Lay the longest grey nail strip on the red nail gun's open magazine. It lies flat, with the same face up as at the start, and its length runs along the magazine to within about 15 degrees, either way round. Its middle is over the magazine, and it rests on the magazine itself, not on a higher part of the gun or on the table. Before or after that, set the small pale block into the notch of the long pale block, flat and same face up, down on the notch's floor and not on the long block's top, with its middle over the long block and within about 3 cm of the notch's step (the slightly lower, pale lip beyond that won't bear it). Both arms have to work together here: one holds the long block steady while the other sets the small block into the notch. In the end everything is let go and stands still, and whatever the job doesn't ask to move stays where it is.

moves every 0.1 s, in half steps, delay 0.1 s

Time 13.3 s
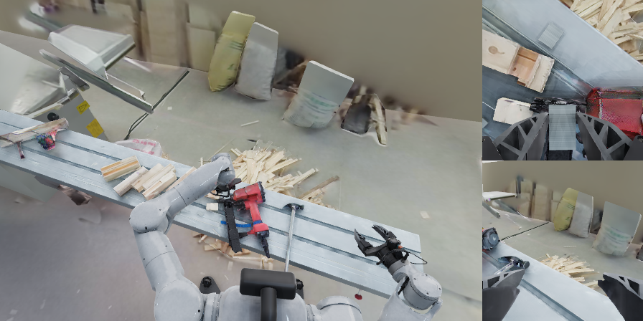C552 R632728348471528592596502529079e602743236 L493753392501598519596494528026e434688329

L520510411504512498490
L520516418504512498490
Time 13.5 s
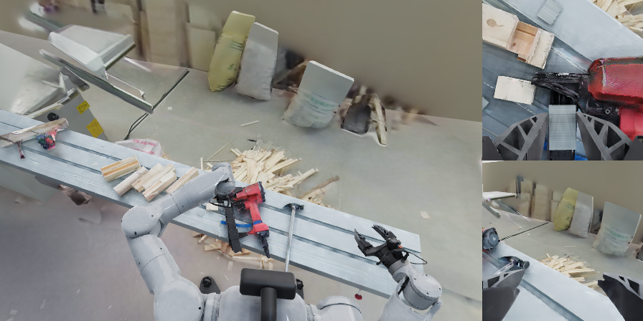C552 R632728348471528592596502529079e602743236 L495754383502598520597493524026e429689325

L516526436501508498490e478494482
L514532450e489492491
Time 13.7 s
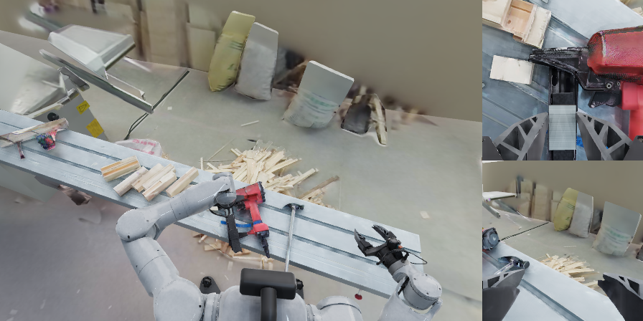C552 R632728348471528592596502529079e602743236 L497757376504598520597492521026e427689324

L508528471
L508526483
